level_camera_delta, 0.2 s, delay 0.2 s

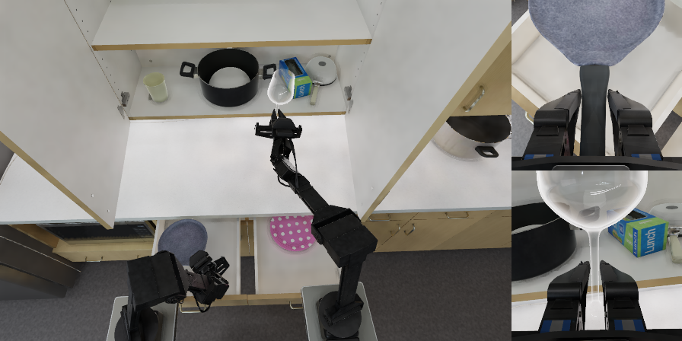R 67 731 710, 0 1 100, 100 10 0, 10. L -202 1085 268, -43 76 49, 76 1 65, 28. Camera 1179, -1 84 54, 100 1 0

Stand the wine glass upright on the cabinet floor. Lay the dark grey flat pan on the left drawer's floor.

R497493511499500488490 L500500500500500500472
